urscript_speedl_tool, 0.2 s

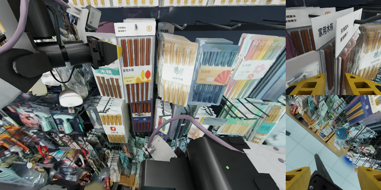R 77 397 144, -7 86 50, 74 -29 61, 55. L -82 94 355, 79 8 60, 60 0 -80, 21. Camera 1365, -1 61 79, 100 1 0

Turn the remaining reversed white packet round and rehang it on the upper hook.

speedl(in_tool([-0.001, 0.003, 0.000, 0.00, 0.00, 0.00]), a=5) # right
rq_move(106) # right
speedl(in_tool([-0.009, -0.014, -0.080, 0.06, -0.02, 0.00]), a=5) # left
rq_move(195) # left
